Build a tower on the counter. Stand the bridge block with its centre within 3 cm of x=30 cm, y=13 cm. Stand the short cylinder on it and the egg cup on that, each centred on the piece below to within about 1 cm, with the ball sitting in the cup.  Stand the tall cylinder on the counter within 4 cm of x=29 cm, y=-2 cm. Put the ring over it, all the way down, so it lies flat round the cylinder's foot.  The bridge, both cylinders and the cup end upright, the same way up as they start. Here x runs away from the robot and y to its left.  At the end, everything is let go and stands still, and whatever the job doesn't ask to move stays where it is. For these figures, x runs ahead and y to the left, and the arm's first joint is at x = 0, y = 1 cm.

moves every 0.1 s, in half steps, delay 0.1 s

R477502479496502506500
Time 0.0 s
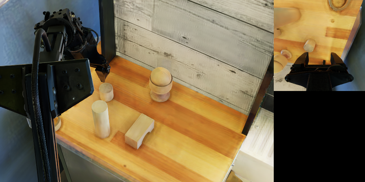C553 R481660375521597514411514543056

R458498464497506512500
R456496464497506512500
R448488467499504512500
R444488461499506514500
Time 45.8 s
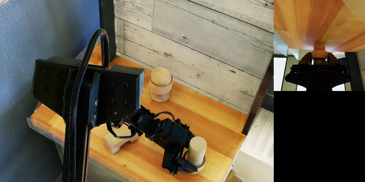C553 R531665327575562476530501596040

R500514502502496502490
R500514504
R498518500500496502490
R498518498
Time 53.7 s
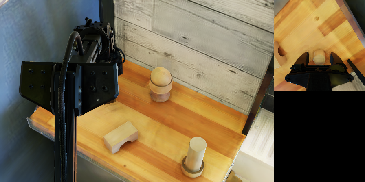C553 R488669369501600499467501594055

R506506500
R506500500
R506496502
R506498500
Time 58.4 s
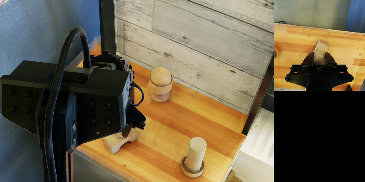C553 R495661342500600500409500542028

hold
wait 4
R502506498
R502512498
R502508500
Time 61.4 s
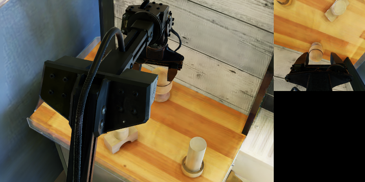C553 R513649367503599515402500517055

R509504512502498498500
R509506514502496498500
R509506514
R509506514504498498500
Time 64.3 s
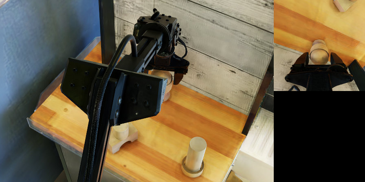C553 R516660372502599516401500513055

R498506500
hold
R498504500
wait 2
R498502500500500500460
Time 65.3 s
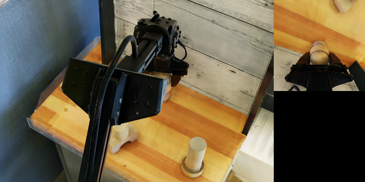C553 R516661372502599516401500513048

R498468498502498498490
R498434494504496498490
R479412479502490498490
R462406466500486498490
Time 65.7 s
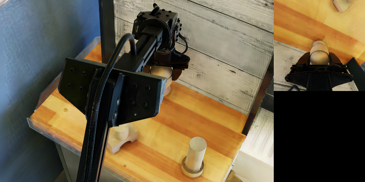C553 R515652371503598518401501511048

R454430454500486500490
R455448448504488498490
R455460452506490498490
R454470454506488500490
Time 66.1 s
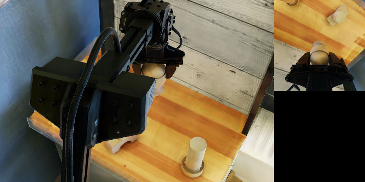C553 R509642360502598517400501505048

R451480446504488500490
R451486442502490500490
R466486468502492500490
R471492475504492498490
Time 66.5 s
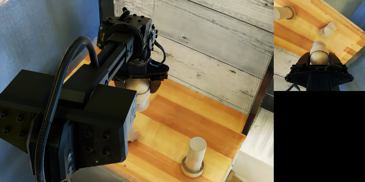C553 R502640350501598518400501499048

R470500469502492500490
R468502466500492500490
R473500473502494500490
R477500477502494500490
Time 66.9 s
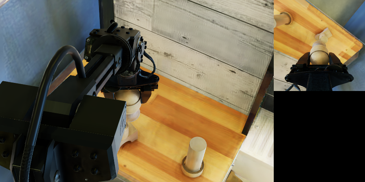C553 R498641345500598518400501496048

R483498487
R488504493
R490510495500496500490
R492512494
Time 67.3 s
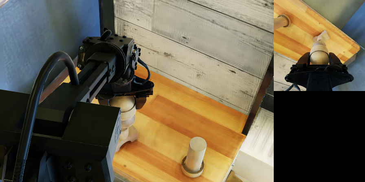C553 R497642343500598519400501495048

R492516496498498500490
R492518494
R490514495496498500490
R492508496
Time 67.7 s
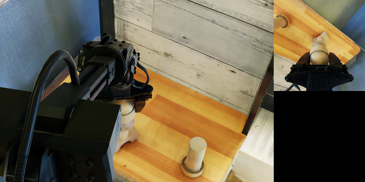C553 R497644342500598518400501494048

R492504498
R494502496
R494502496
R494500498
R494502498
R494502498
R494502496
R494500498
R494502498
R494500498
R494500498
R494502496
R492508496
R490514497
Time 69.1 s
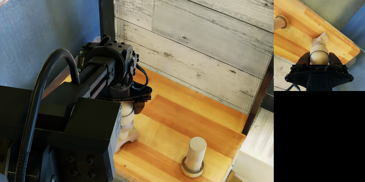C553 R496644342500598518400501494048

R490514497
R492514496
R492508496
R494504496
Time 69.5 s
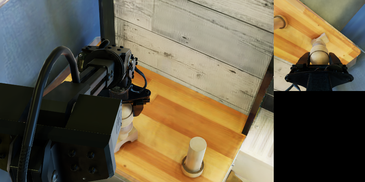C553 R496646342500598518400501494048

R494504498
R494504496
R494504496
R494504496
R494504496
R494504496
R494504496
R494504496
R494504496
R494504496
R494504496
R494504496498498500514
R494502498498498500509
R494502498498500500508
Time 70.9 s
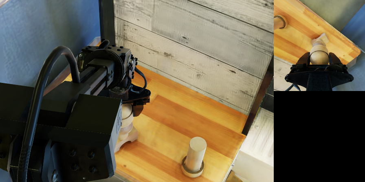C553 R496646342500598518400501493054

R494504496
R496504496
R496502498
R496502498
R504464502502500498500
R512424505504502496500
R512406505506504498500
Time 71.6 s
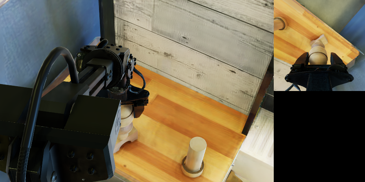C553 R495642341499599515400500493055

R514404505506504496500
R510444499
R506478500
R506494498
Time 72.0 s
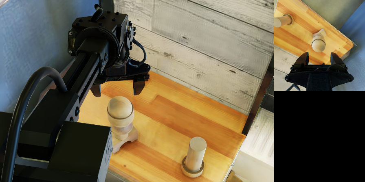C553 R495631342500598519400501493055

R504498498
R504498498
R504498498
R504498498
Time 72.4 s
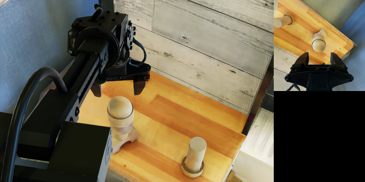C553 R495631342500598518400501493055

R504498498
hold
R504498498
hold
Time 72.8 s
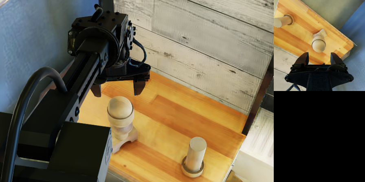C553 R496631342500598518400502493055

R504498500
hold
hold
hold
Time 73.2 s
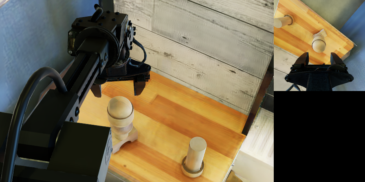C553 R496631342500598518400502493055

hold
hold
hold
hold
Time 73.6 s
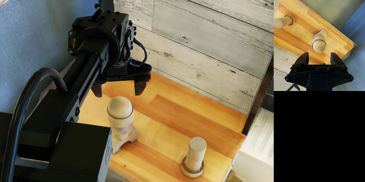C553 R496630342501598518400502493055

hold
hold
hold
hold
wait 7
done
